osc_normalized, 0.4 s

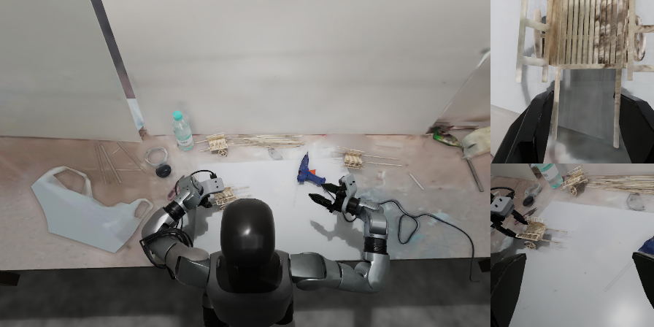R 260 -224 190, 55 76 -35, 60 -65 -47, 81. L 282 145 41, 9 -28 -96, -96 -29 0, 46. Camera -116 26 1069, 47 -1 -88, 1 -100 2

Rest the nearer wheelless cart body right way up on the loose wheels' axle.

[0.000, 0.000, 0.000, 0.000, 0.000, 0.000, -0.99, 0.001, -0.002, -0.034, 0.000, 0.000, 0.000, 0.15]
